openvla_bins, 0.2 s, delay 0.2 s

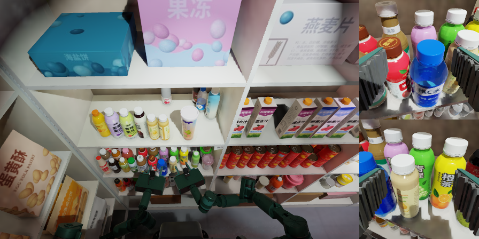R 11 286 1132, -35 -46 81, 92 -30 23, 59. L -141 296 1129, 15 -51 85, 99 12 -10, 59. Camera 1257, 0 -62 -78

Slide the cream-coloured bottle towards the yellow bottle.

117 118 145 128 128 128 188 97 127 124 128 112 109 188
